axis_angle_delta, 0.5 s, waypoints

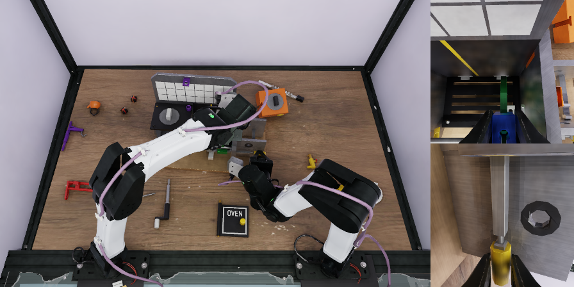R 325 -122 65, 94 -9 -32, 32 -3 95, 15. L 374 -8 162, 64 -6 -77, -8 -100 1, 17. Camera -178 25 979, 51 -1 -86, 0 -100 1

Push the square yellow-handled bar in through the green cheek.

right position: 0.4 2.0 0.5; rotation: 0.96 -0.22 0.20 2.2; gripper: 1.1
left position: 0.1 -0.1 1.1; rotation: -0.93 -0.37 0.05 3.9; gripper: 0.0
